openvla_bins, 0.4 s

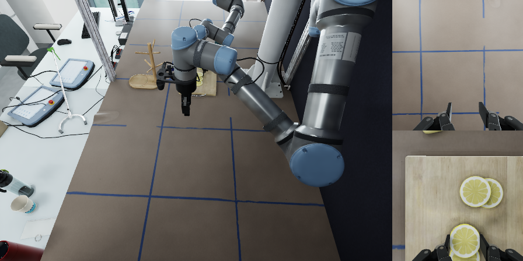R 19 -383 1456, 0 58 81, 100 5 -4, 57. L -36 -88 865, 0 58 81, 5 -81 58, 56. Camera 999, 0 -58 -82

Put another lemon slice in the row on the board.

128 120 118 128 126 125 209 128 128 128 128 128 128 162
